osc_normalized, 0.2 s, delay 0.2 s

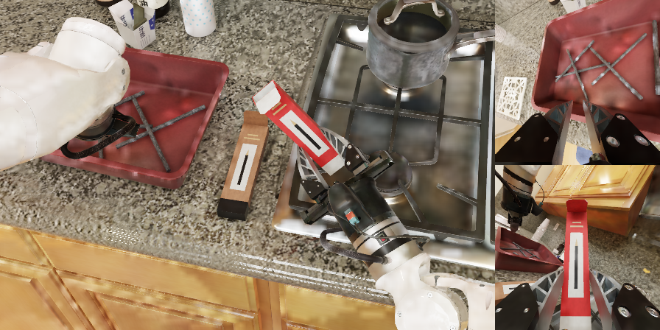R 556 -31 142, 82 53 20, 36 -77 53, 37. L 606 322 105, 41 28 -87, -13 -92 -36, 17. Camera -13 -19 839, 60 9 -79, 6 -100 -7

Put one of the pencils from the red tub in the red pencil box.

[0.000, 0.000, 0.000, 0.000, 0.000, 0.000, 0.45, 0.027, 0.010, -0.080, -0.118, -0.021, 0.170, 0.60]
